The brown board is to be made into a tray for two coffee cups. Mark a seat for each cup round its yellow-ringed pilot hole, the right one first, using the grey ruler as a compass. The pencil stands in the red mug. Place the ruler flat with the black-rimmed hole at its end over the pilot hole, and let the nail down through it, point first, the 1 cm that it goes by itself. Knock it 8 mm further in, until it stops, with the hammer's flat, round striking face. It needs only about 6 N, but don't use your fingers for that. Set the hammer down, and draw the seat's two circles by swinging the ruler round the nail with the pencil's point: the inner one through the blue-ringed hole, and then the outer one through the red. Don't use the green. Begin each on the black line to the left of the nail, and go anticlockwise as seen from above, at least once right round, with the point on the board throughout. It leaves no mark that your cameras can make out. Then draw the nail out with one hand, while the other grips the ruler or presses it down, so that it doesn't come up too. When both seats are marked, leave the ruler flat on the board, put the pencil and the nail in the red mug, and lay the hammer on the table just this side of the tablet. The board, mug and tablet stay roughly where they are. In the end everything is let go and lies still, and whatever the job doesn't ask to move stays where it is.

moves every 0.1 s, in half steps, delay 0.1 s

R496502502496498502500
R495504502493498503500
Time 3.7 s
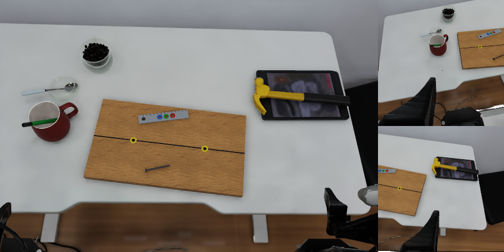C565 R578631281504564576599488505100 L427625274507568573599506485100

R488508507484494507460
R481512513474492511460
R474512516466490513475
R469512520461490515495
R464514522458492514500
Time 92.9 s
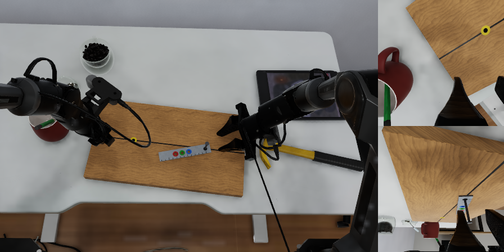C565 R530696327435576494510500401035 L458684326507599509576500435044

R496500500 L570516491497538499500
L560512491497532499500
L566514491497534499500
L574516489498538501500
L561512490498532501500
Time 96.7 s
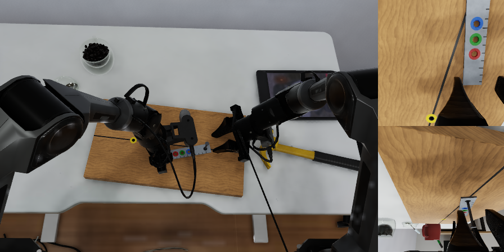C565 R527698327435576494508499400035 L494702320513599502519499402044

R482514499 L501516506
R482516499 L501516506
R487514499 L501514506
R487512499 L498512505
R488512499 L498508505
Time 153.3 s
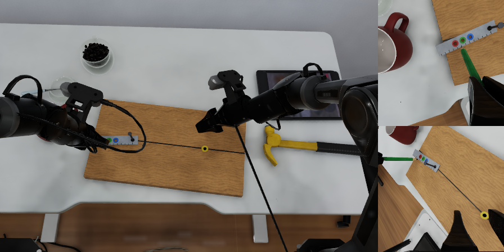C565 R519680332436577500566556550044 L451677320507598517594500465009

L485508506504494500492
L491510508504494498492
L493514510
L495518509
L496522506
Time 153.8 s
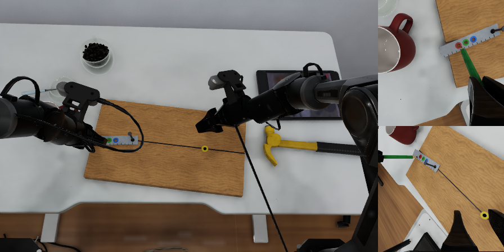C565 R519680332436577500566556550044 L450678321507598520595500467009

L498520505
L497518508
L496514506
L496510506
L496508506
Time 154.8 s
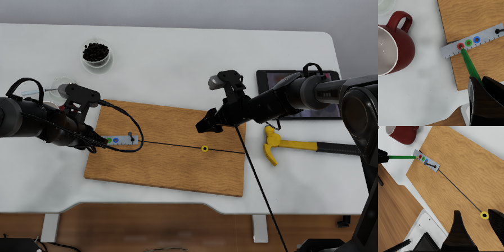C565 R519680332436577500566556550044 L449681321507598519595500468009

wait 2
L501500506
L501502513
L500502515
L500500515
L500500515
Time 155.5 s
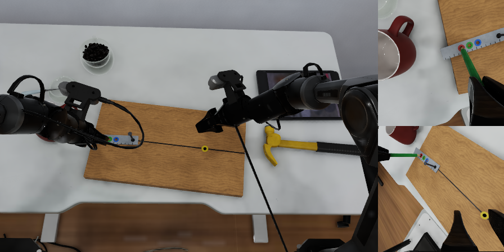C565 R519680332436577500566556550044 L450681324507598520595500468009

L501500513
L500502504
hold
L499502492
L499502492
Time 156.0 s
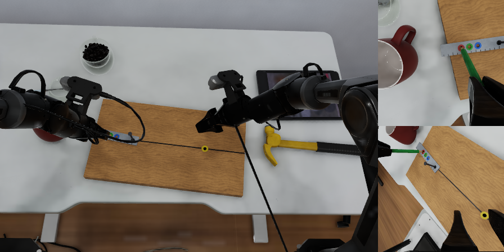C565 R519680332436577500566556550044 L450681327507597521595500468009

L499502492
L498500495
hold
hold
hold
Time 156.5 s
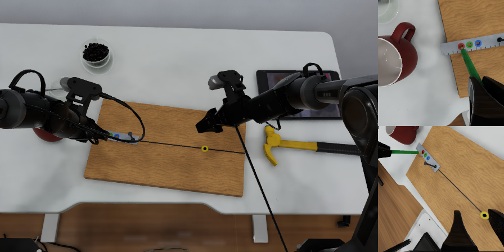C565 R519680332436577500566556550044 L450681326507598520595500468009

hold
L500502500
L501502502498496501492
L500504500
L500504500
L497506488
L494506476
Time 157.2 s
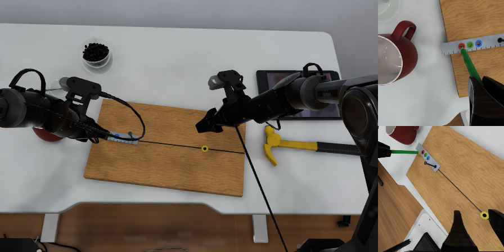C565 R519680332436577500566556550044 L450681326507598519595499470009

L496506456499504503492
L499506437499508503492
L507506427496514502492
L513506426496516502492
L522506431496520502492
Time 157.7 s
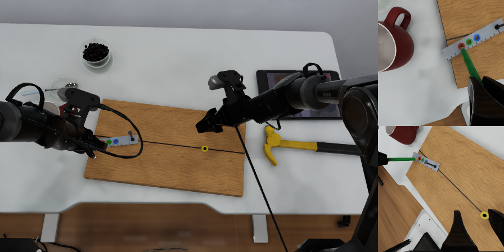C565 R519680332436577500566556550044 L450681317507598519594500466009

L528506435496522502493
L535506441496524502493
L539508446496526502493
L544508452496526502493
L549508459498528501493
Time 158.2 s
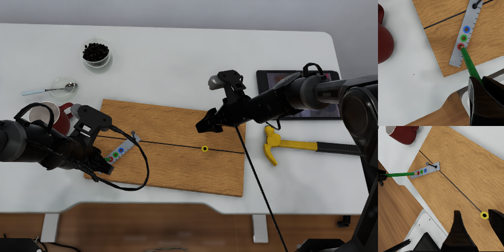C565 R519680332436577500566556550044 L456681308509598517589500454008

L557508466499528503493
L561508475499528503493
L561508489499522503493
L559508496496520502493
L560508506496518502493
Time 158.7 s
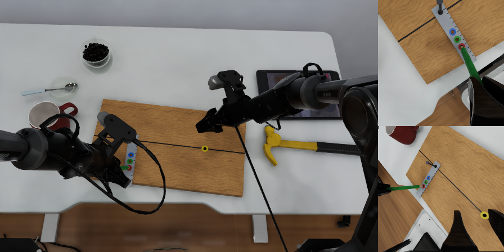C565 R519680332436577500566556550044 L468681305511598515579500439008

L562508512496516502493
L561508519498512501493
L558508527499510503493
L550508535499506503493
L546508539
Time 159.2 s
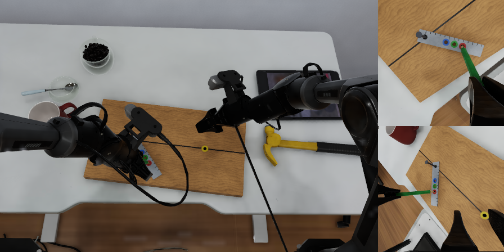C565 R519680332436577500566556550044 L479681310512598513575500434008

L537508545498500501493
L533508549496498502493
L523506553496494502492
L516506556496492502492
L504508559499490503492
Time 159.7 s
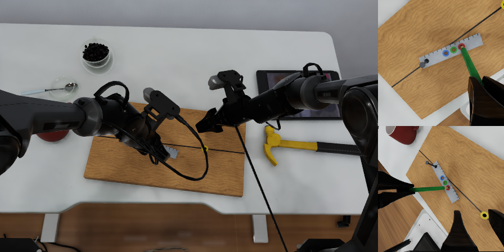C565 R519680332436577500566556550044 L487681321511599512576500435009

L498506560499490503492
L488506558499488503492
L481506556499486503492
L473506553499486503492
L466506552498486501492
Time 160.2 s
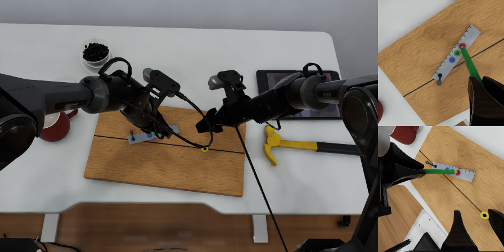C565 R519680332436577500566556550044 L486681332509599513581500441009

L459506546498484501492
L455506542496484502492
L449504533497484503492
L447504528499484503492
L443504519499484503492
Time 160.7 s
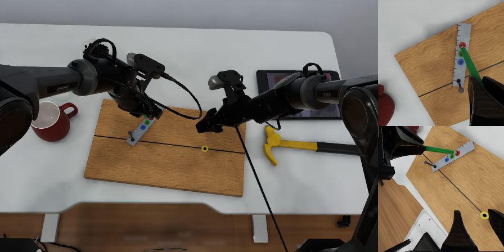C565 R519680332436577500566556550044 L477681342508599513588500452009

L438504512498484501492
L433506501496484502492
L431506493496484502492
L434506483499486503493
L437506475499486503493
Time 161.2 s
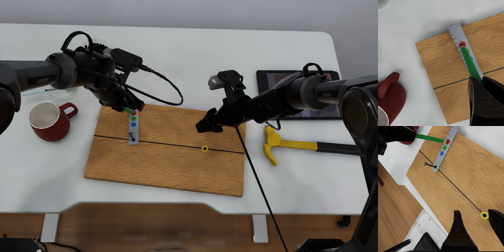C565 R519680332436577500566556550044 L466681343506599513592500461008

L439508466498488501493
L441508460496488502493
L447508454496490502493
L451508447496492502493
L459508437496496502493
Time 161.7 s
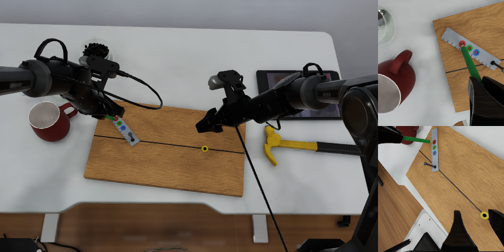C565 R519680332436577500566556550044 L455681336504599512595500469008

L466508432
L476508430
L482508434
L486506447496502502492
L492506453
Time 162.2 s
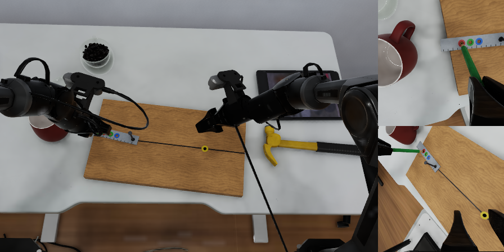C565 R519680332436577500566556550044 L450681326504599512595499470009

L497506458497504503492
L500506461497506503492
L499506463496504502492
L501506471
L501506471496504502492
